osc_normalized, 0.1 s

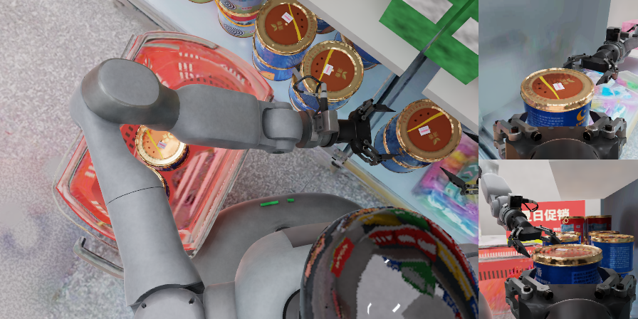R 252 -374 194, 66 75 -1, 75 -66 -1, 95. L 303 -255 195, -4 -91 -41, -100 4 0, 96. Camera 101 113 1327, 16 -2 -99, -11 -99 0

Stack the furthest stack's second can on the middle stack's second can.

[-0.024, -0.028, -0.007, 0.000, 0.000, 0.000, -1.00, 0.002, 0.037, -0.014, 0.000, 0.000, 0.000, -1.00]
